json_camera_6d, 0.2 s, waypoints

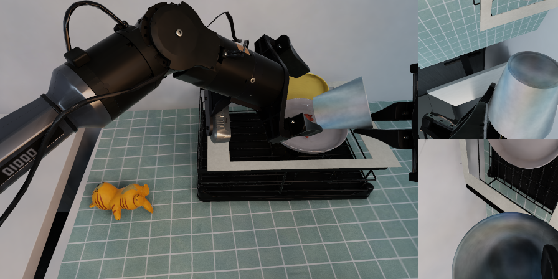R 232 -21 373, -45 -4 89, 2 100 5, 9. L 136 -56 358, 83 16 54, -4 -94 35, 86. Camera 577, -4 -67 -74
{"right": {"position": [0.232, -0.021, 0.373], "rotation": [0.892, -0.044, 0.449, 0.024, 0.998, 0.052], "gripper": 0.009}, "left": {"position": [0.136, -0.056, 0.358], "rotation": [-0.562, 0.313, 0.766, -0.043, -0.936, 0.350], "gripper": 0.086}}

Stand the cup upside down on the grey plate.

{"right": {"position": [0.232, -0.021, 0.373], "rotation": [0.892, -0.046, 0.450, 0.025, 0.998, 0.051], "gripper": 0.002}, "left": {"position": [0.158, -0.050, 0.376], "rotation": [-0.580, 0.307, 0.755, -0.041, -0.936, 0.349], "gripper": 0.084}}
